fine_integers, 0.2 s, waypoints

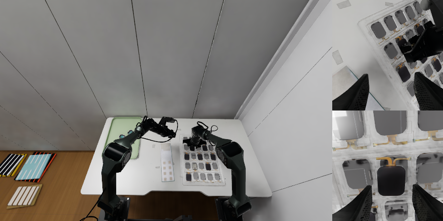R 376 -155 40, 0 0 -100, -7 -100 0, 45. L 395 8 172, 16 -63 -76, -47 -73 50, 48. Camera -78 52 977, 65 0 -76, 1 -100 1
37557,-15541,3964,31375,-1102,30,4550,39528,780,17162,24205,-5405,4126,4769

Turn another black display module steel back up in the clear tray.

37668,-15540,3075,31402,-1186,40,4546,39516,784,17148,24207,-5405,4121,4646
